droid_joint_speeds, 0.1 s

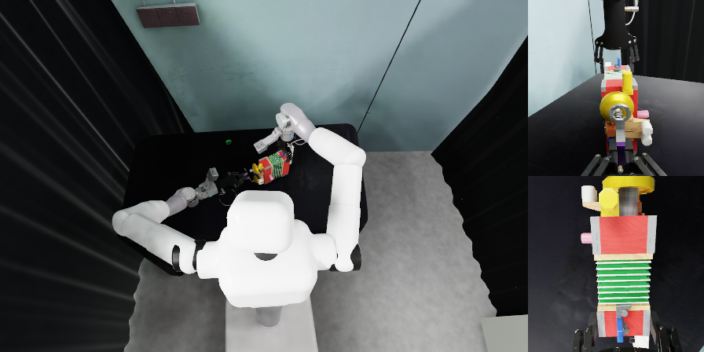R joints 107 11 -130 -54 40 4 70, 536 -89 159, 0 0 -100, 88 48 0, 60. L joints -64 53 109 -82 -69 -40 -25, 444 97 116, 45 -89 -8, -89 -45 -2, 11. Camera -193 4 1278, 48 0 -88, 0 -100 0

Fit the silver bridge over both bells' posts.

[0.00, 0.00, 0.00, 0.00, 0.00, 0.00, 0.00, 0.73, 0.08, -0.12, -0.02, 0.14, -0.12, -0.09, -0.07, 1.00]
